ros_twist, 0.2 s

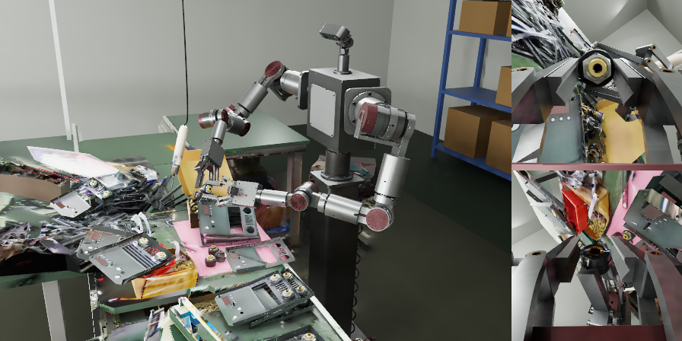R 536 85 193, 44 71 -55, -67 -15 -73, 36. L 524 109 198, 69 -72 -6, -37 -42 83, 36. Camera 938 1738 880, -32 -88 -34, -94 34 0

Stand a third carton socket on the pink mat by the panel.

right_twist: {linear: {x: 0.001, y: 0.000, z: -0.003}, angular: {x: 0.01, y: 0.01, z: 0.00}}
right_gripper: {position: 0.051}
left_twist: {linear: {x: 0.000, y: 0.000, z: 0.000}, angular: {x: -0.01, y: 0.00, z: 0.00}}
left_gripper: {position: 0.000}
